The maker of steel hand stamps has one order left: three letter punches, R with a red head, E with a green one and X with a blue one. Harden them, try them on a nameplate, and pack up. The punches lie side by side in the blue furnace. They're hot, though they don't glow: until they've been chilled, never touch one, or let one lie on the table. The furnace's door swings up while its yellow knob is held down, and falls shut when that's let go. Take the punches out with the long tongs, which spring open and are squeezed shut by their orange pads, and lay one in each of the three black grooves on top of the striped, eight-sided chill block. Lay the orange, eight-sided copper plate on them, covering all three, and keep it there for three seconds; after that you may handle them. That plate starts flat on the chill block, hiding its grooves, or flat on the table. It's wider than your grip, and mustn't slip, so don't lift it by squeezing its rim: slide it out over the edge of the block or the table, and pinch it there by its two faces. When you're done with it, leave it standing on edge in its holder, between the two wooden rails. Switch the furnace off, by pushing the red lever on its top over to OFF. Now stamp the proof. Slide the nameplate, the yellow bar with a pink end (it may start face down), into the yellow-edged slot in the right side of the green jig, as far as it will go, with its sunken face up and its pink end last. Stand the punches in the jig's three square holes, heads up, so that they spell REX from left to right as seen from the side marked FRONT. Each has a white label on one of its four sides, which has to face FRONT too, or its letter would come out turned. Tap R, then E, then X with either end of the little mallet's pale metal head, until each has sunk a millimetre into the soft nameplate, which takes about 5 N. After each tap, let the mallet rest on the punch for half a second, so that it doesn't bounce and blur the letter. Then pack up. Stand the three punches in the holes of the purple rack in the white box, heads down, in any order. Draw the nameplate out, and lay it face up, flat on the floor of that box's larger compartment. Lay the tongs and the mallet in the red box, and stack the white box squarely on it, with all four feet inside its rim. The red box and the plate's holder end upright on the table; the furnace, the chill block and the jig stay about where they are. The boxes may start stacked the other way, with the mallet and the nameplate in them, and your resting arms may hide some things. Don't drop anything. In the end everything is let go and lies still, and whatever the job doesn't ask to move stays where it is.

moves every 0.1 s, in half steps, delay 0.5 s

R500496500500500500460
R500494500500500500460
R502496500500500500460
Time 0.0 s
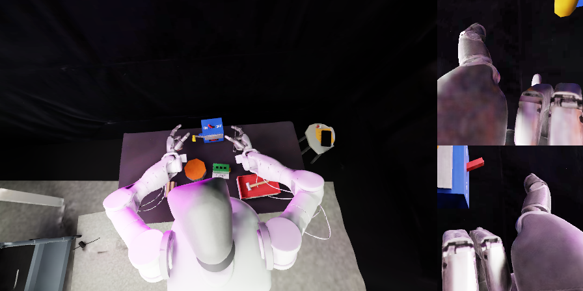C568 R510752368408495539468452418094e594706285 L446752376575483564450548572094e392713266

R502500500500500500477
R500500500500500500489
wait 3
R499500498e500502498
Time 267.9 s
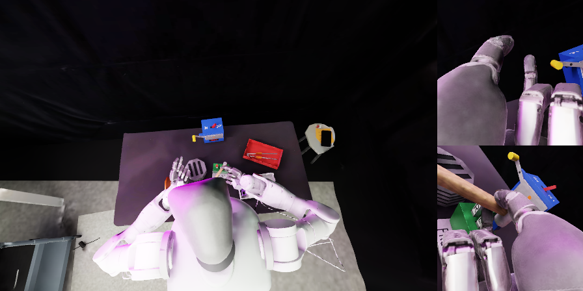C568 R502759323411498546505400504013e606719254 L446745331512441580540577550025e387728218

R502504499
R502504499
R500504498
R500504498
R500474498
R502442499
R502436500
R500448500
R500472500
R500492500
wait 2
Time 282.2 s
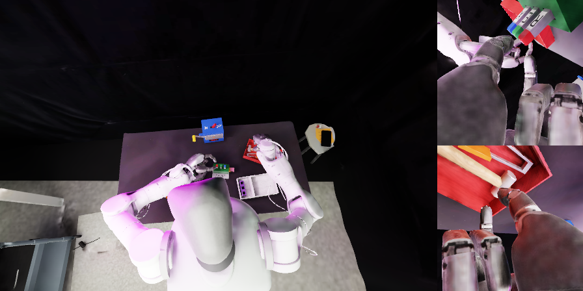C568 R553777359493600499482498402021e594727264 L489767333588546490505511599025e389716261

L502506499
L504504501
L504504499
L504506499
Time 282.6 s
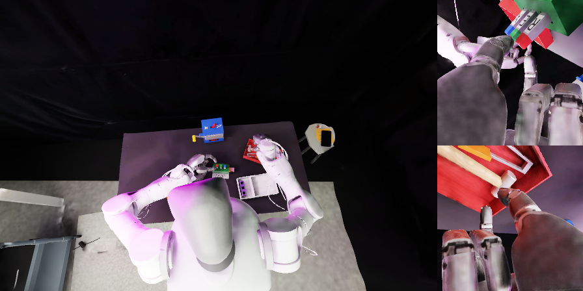C568 R553777359493600499482498402021e594727264 L489768333588547492504510599025e390716261

L504506501
L504504501
L504504499
L504506499
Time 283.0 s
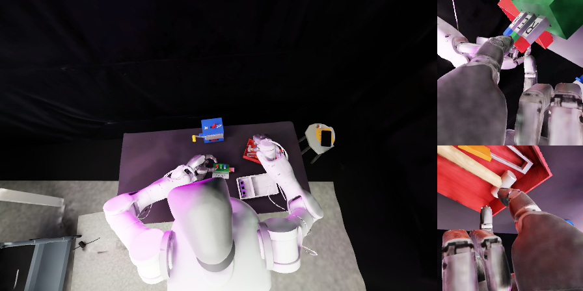C568 R553777359493600499482498402021e594727264 L490769333588546493503509600025e391717261

L504506499
L504504499
L504506499
L502504499
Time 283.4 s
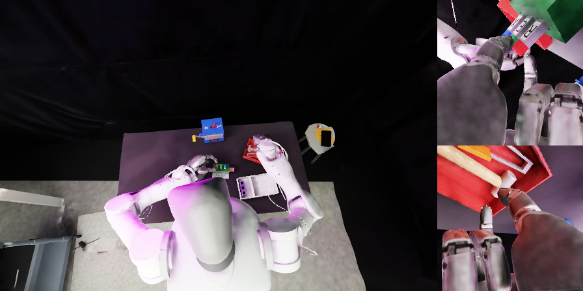C568 R553777359493600499482498402021e594727264 L491770333588546493503509600025e392718262

L502502500500500500474
L502500500500500500474
L500500500500500500493
L500500500500500500493
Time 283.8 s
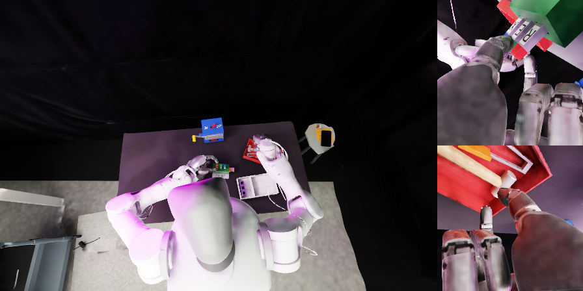C568 R553777359493600499482498402021e594727264 L492771333588546493503509600025e392718262

L500500500500500500493
hold
hold
hold
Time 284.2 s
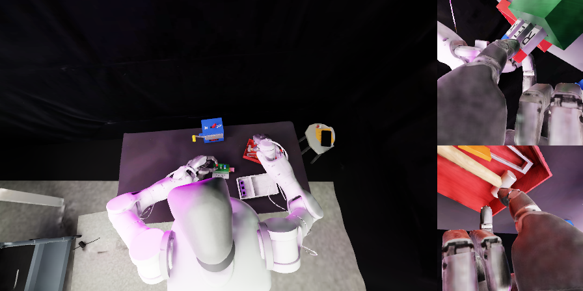C568 R553777359493600499482498402021e594727264 L492772333588546493503509599010e392718262

hold
L500464500
L500428500
L500418502
L498422501
L498424501
L498424501
L500456502
L500488502
hold
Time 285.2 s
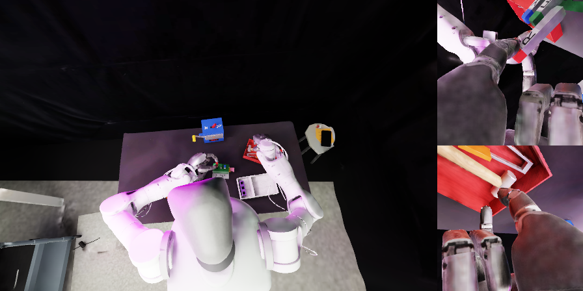C568 R553777359493600499482498402021e594727264 L492758333588546492503510599010e389713261

hold
L500500498499500498493e500502500
L504498499493498494493e502506499
L511498498486494490493e504512499
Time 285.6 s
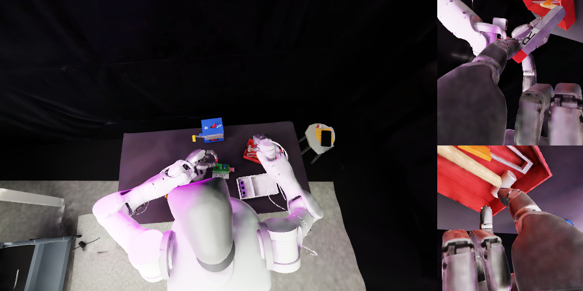C568 R553777359493600499482498402021e594727264 L492747333588546493503509600010e386709261

L515498497479492485493e509520498
L517496496473492477493e510526494
L520496494467490474493e512530493
L524494495462488470493e514534491
L524494495456488467493e517538488
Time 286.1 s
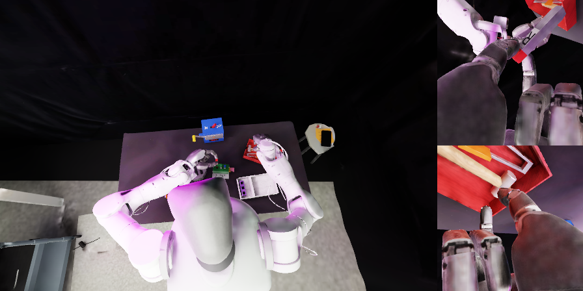C568 R553777359493600499482498402021e594727264 L493747333590543492502513599010e386710261

L522494495451488464493e518542484
L520494494448488461493e519544480
L518494494446488458493e522544475
L514494495445488456493e523546471
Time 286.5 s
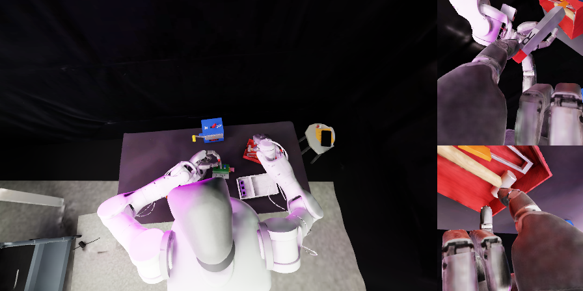C568 R553777359493600499482498402021e594727264 L496747332596526491499534594010e388716259

L509492496441488453493e522544466
L502492499442488451493e523544462
L496494499442488449493e524542458
L489494502442488449493e525540455
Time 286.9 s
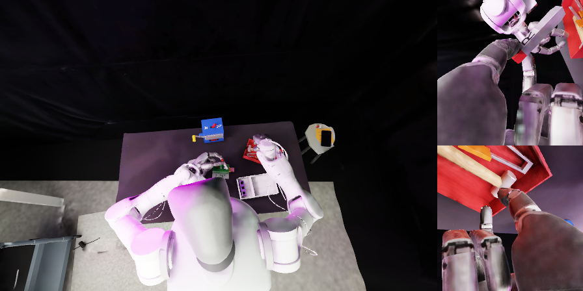C568 R553777359493600499482498402021e594727264 L501747330600495497506566575010e393724255

L483496504446490450493e526536453
L476498505450490449493e524532452
L472500506452488450493e524528452
L468502507456488453493e521524454
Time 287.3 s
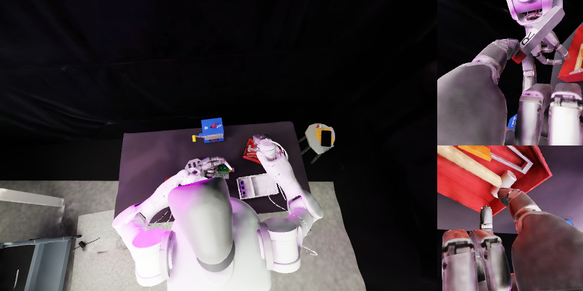C568 R553777359493600499482498402021e594727264 L504746328592463515528586542010e397733248

L463504508461490456493e521520456
L461506507466490461493e518516457
L462506505469490464493e517512461
L466508504474490469493e514510466
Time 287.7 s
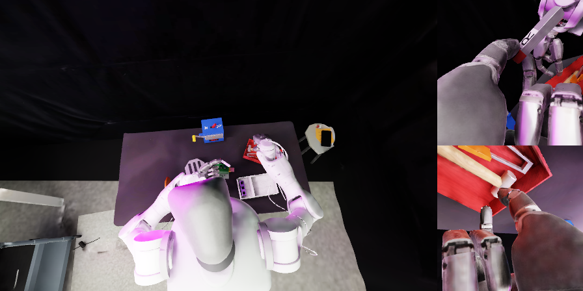C568 R553777359493600499482498402021e594727264 L501744327571442541559580512010e403741238

L470508503481492475493e512506474
L479506503488494483493e509504481
L487504501492496490493e505502489
L494502501e501500494
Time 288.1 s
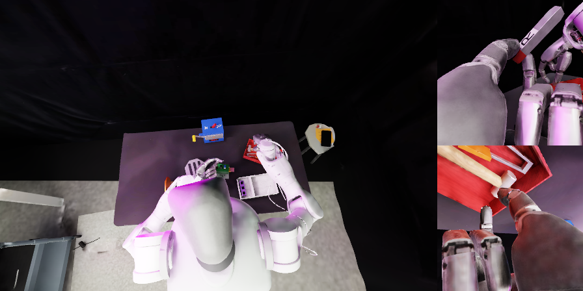C568 R553777359493600499482498402021e594727264 L494744328548438562581559497010e407745230

L498500500
hold
hold
hold
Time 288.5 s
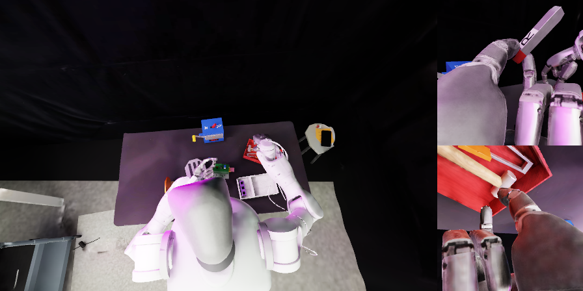C568 R553777359493600499482498402021e594727264 L489744329534440572589545495010e409746224

R489500495501498504500e501502496
R454504485502492519500e500504490
R410502471501484537500e502510482
R375494454504478554500e502514474
R354476439507476567500e502516466
R351454426509478576500e503516460
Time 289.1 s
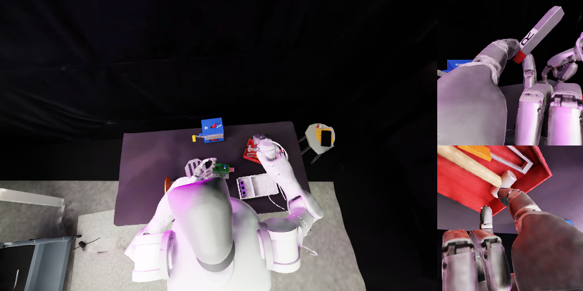C568 R553777359493600499482498402021e594727264 L489744329533440573590544495010e409746224

R361428418509480582500e502516455
R382406417511486583500e501516453
R411392423514494581500e501514451
R442388433512502579500e503510453
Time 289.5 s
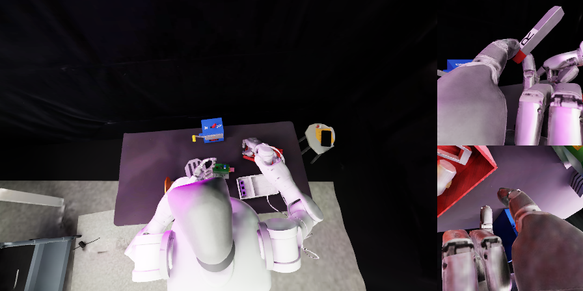C568 R532776351461592499496497400021e594729260 L488744329533440573590544495010e409746224

R472394444510508570500e502508455
R494408457508512560500e501506459
R507428469507512547500e502504467
R511450478504512534500e502502476
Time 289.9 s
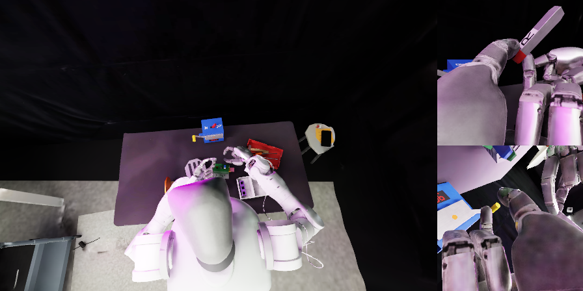C568 R504760335415553498507507401021e595733250 L488744329533440573590544495010e409746224

R509472488504508519500e501500486
R503490495503502507500e499500494
hold
hold
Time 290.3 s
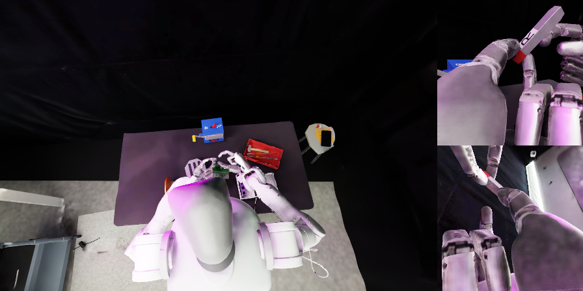C568 R498739324400507506495516401021e595734241 L488744329533440573590544495010e409746224

hold
hold
R494500501500500498510
R487500501501500496510
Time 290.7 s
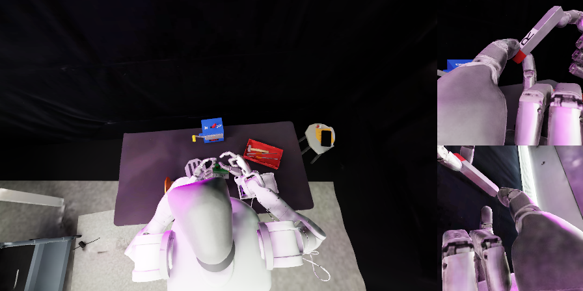C568 R499734322401494510489517402021e595734238 L488744329533440573590544495010e409746224

R487500503501500496505
R489500504
R491500504
R491502502500500498500
R493502503
R493500503
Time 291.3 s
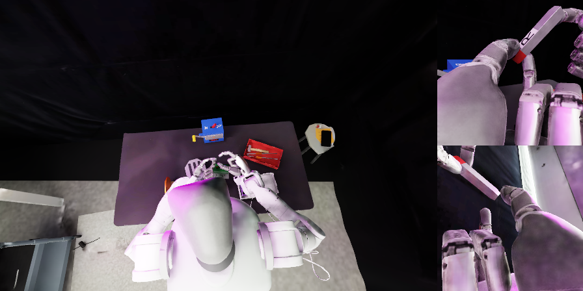C568 R498734322401496510490518402029e595735239 L488744329533440573590544495010e409746224

R493500503
R493500503
R493500503
R494500501
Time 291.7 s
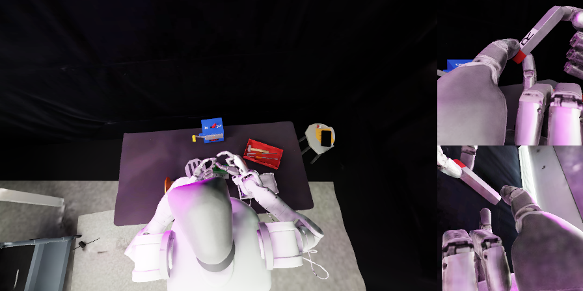C568 R496734322400497509490518402030e594735240 L488744329533440573590544495010e409746224

R494500501
R493500503
R493500503
R493500503
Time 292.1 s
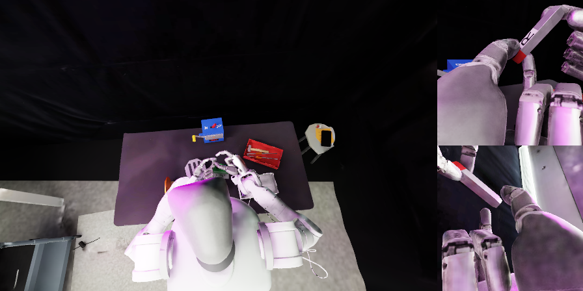C568 R494734322400497509490518402030e593736241 L488744329533440573590544495010e409746224

R493500503
R495500503
hold
R500500502500500498469
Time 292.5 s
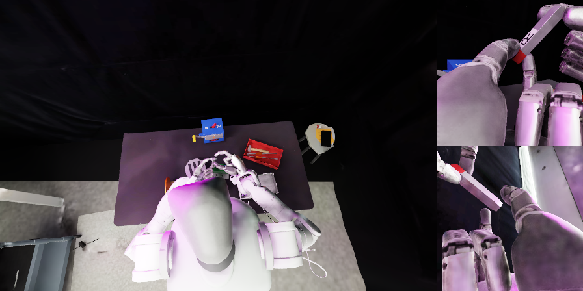C568 R493734323400497509490518402030e592737241 L488744329533440573590544495010e409746224

R500500500500500498469
R500502500500500500493
R500502500500500500493
R500500500500500500493
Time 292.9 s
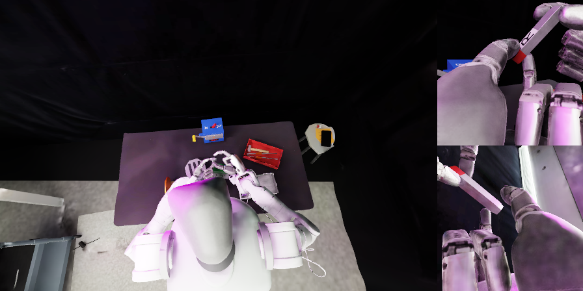C568 R492734323400497509490518402030e591737242 L488744329533440573590544495010e409746224

hold
hold
hold
hold
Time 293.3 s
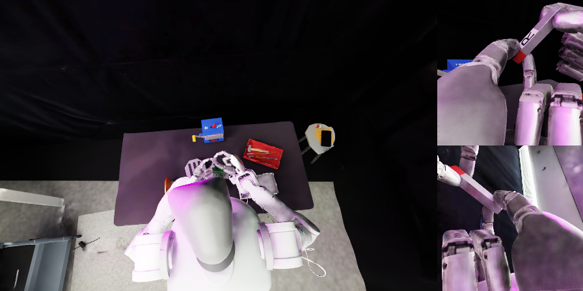C568 R492734323400498509490519402010e591737242 L488745329533440573590544495010e409746224

L500500500500500500520
L500500500500500500520
L500500500500500500514
hold
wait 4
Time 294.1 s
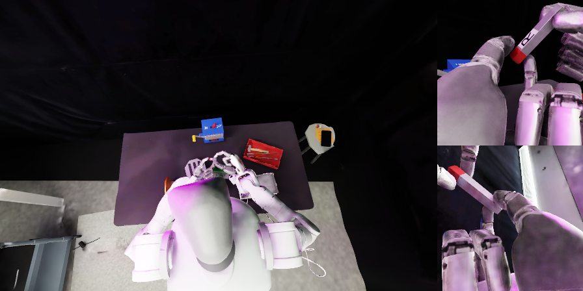C568 R492734323400498509490519402010e591737242 L488744329533440573590544495024e409746224

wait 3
L493512488e494496490
L482532465e482488471
L479536460e479486468
L489520479e490492483
L497504493
hold
hold
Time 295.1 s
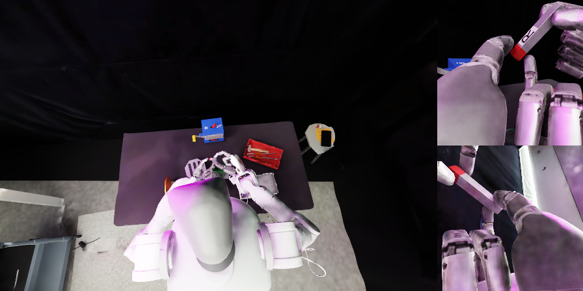C568 R492734323400498509490519402010e591737242 L487746326533440573590544495025e408745222

hold
hold
R530466497
R559430493
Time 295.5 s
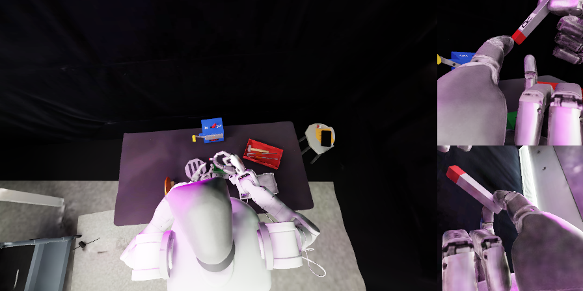C568 R492734323400498509490519402010e592737242 L485750322533440573590544495025e406744219

R538456495
R509492498
hold
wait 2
R503506497500500498493e501500494
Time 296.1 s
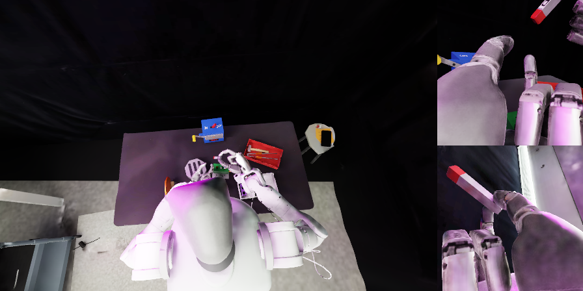C568 R498726322400497509490519402010e597733240 L485750322533440573590544495025e406744219

R513522489500498492493e501500478
R526544477499496485493e502500455
R539568466496494481493e503498437
R552588453492492473493e502492422
R566602440489490469493e502482414
R577610428484488465493e502474412
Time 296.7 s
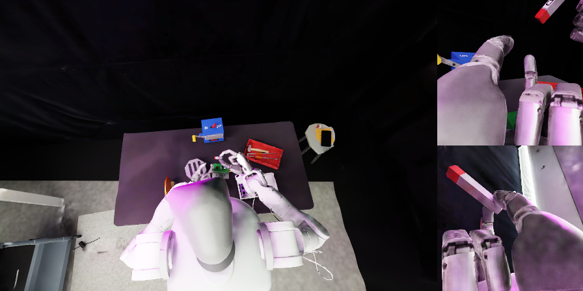C568 R500727321400499509491519402010e598732238 L485750322533440573590544495025e406744219

R581610418480488464493e501468416
R582602415477488466493e502462424
R577584420476490470493e501462436
R563562435479492476493e501468453
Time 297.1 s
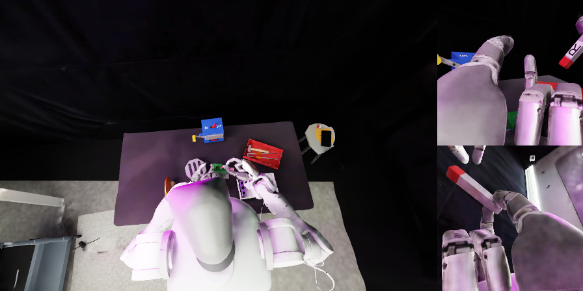C568 R510742313401517503499516401010e599730225 L485750322533440573590544495025e406744219

R537536457487496487493e500480473
R514512483495498495493e499492487
hold
hold
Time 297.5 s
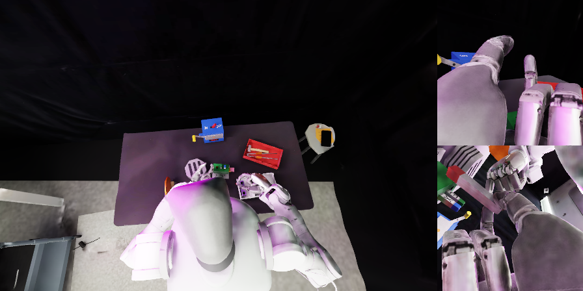C568 R527763296409541490511500401010e599724209 L485750322533440573590544495025e406744219

hold
hold
R500502500
R500506500
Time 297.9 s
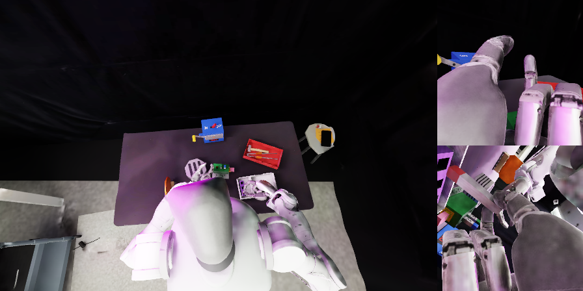C568 R534770288414548484513491401010e599720203 L485750322533440573590544495025e406744219

R500508500502502500493
R500506498
R502506499
R502506500e512492509
R500506500e514492511
R500508500
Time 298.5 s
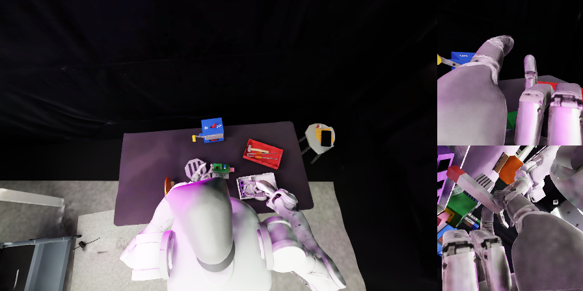C568 R534770288414548484513491401010e599720203 L485750322533440573590544495025e406744219

R500506500
R502504500
R500506500
R500506500
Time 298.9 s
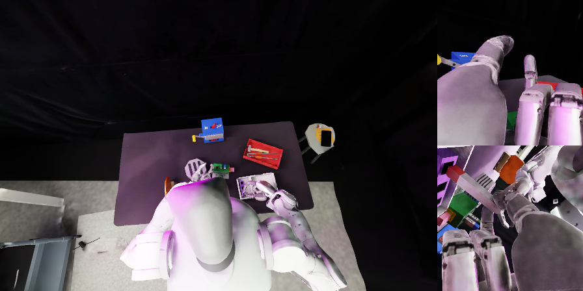C568 R534771288413548485513492401010e600720204 L485750322533440573590544495025e406744219

R500506500e510494511
R500506500e511494513
R502508500
R502508500
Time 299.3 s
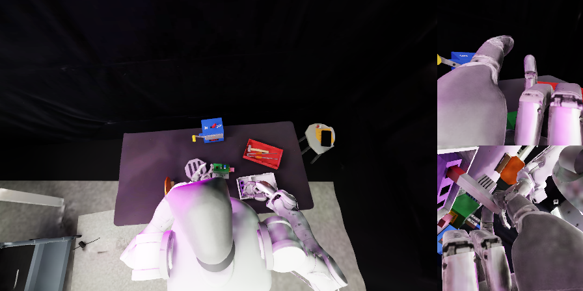C568 R534773288413548485513492401010e601719205 L485750322533440573590544495025e406744219

R500506500
R500506500
R500506500
R500508500e509496513
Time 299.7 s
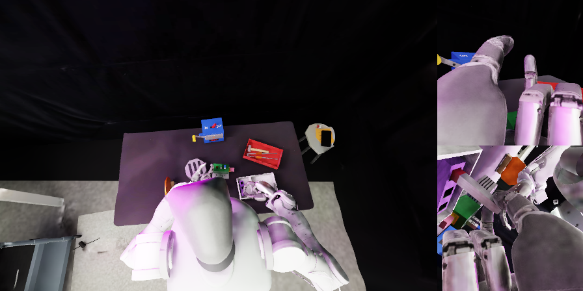C568 R534774288413548485513492401010e602719206 L485750322533440573590544495025e406744219

R500508500e511494513
R500506500
R500506500
R502508500
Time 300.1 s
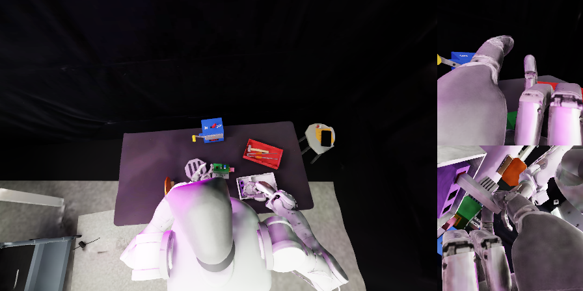C568 R534775288413548485513492401010e602719206 L485750322533440573590544495025e406744219

R500508500
R500506502
R500506502e508496510
R500504500500500500514e508494510
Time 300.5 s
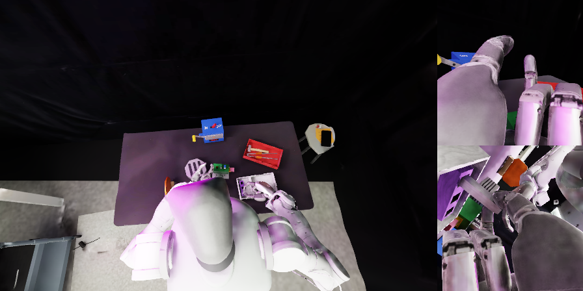C568 R534776288413548485513492401010e603719208 L485750322533440573590544495025e406744219

R502502500500500500514
R502500500500500500510
hold
hold
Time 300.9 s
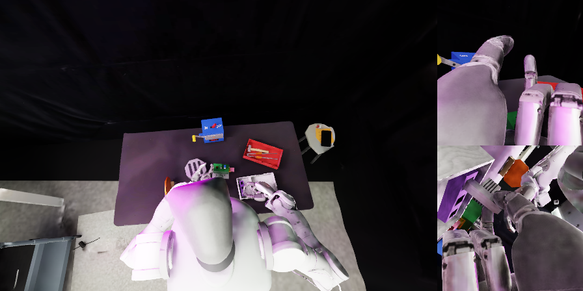C568 R534778288413548485513492401010e603719208 L485750322533440573590544495025e406744219

hold
hold
hold
hold
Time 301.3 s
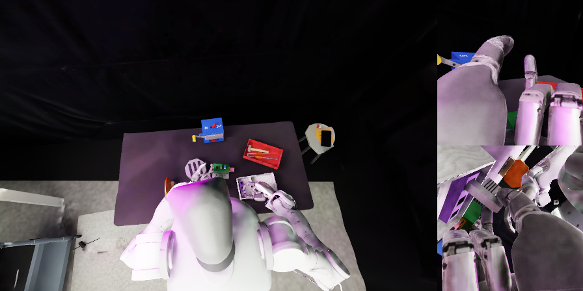C568 R534778288413548485513492401019e604718209 L485750322533440573590544495025e406744219

hold
hold
R510470500
R520440503
R514462501
R504492499
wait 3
L495466530
